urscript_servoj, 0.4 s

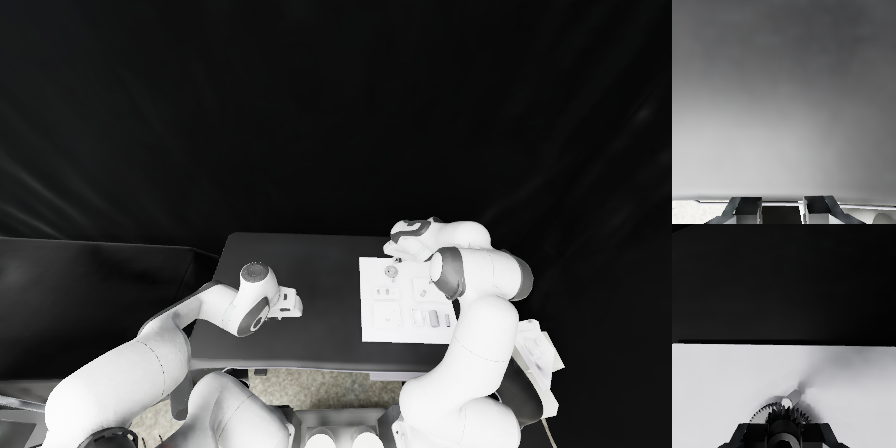R joints -16 35 11 -113 29 143 17, 603 -265 61, 3 39 -92, -4 -92 -39, 15. L joints -34 -41 38 -172 33 132 18, 290 230 201, 0 0 -100, 0 -100 0, 21. Camera -77 38 1089, 66 -2 -75, -2 -100 1
servoj([-0.2857, 0.6145, 0.1957, -1.9718, 0.5051, 2.4986, 0.2925]) # right
rq_move(206) # right
servoj([-0.5901, -0.7237, 0.6584, -2.9949, 0.5678, 2.2954, 0.3210]) # left
rq_move(188) # left

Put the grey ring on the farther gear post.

servoj([-0.2819, 0.6646, 0.1927, -1.9272, 0.4967, 2.4835, 0.2940]) # right
rq_move(255) # right
rq_move(183) # left
